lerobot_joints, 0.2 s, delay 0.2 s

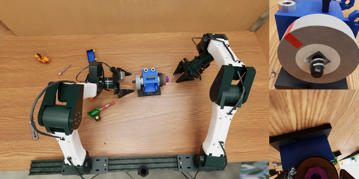R joints -6 142 118 -93 -41 74, 395 -189 90, -26 67 -69, -96 -10 27, 40. L joints -7 121 55 19 71 42, 376 47 81, 11 -97 -24, -99 -12 5, 89. Camera 62 39 785, 37 -2 -93, -3 -100 1
{"right_j1.pos": -6.0, "right_j2.pos": 141.8, "right_j3.pos": 118.4, "right_j4.pos": -93.3, "right_j5.pos": -40.8, "right_j6.pos": 73.9, "right_grip.pos": 45, "left_j1.pos": -7.4, "left_j2.pos": 120.5, "left_j3.pos": 55.1, "left_j4.pos": 19.0, "left_j5.pos": 71.2, "left_j6.pos": 41.6, "left_grip.pos": 99}

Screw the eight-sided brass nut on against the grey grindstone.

{"right_j1.pos": -6.0, "right_j2.pos": 141.8, "right_j3.pos": 118.4, "right_j4.pos": -93.3, "right_j5.pos": -40.8, "right_j6.pos": 73.9, "right_grip.pos": 45, "left_j1.pos": -4.6, "left_j2.pos": 117.6, "left_j3.pos": 56.2, "left_j4.pos": 9.9, "left_j5.pos": 74.7, "left_j6.pos": 50.1, "left_grip.pos": 100}
